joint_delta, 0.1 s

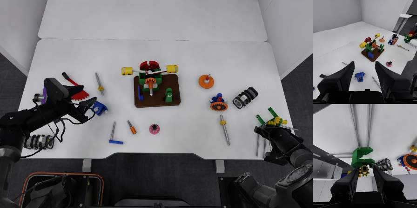R joints -51 79 -19 89 23 60, 229 -455 77, 62 -15 -77, 25 97 1, 39. L joints 21 65 -33 -74 53 104, 286 226 236, 66 -58 -48, -66 -75 0, 57. Camera -1 3 849, 39 -1 -92, 1 -100 2

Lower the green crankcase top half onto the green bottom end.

R497500503515495483501 L500500500500500500501
